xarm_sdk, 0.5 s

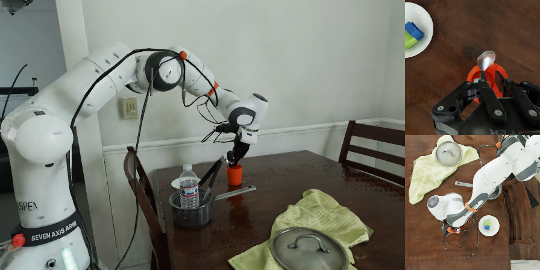R 747 54 93, 0 44 -90, 100 1 0, 23. Camera -107 -636 478, 68 70 -21, 71 -70 -5
arm.set_servo_cartesian([746.7, 54.0, 93.0, 179.9, -26.1, 90.6])
arm.set_gripper_position(222)

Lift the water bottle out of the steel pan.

arm.set_servo_cartesian([714.7, 34.9, 207.1, 180.4, -22.4, 89.8])
arm.set_gripper_position(294)
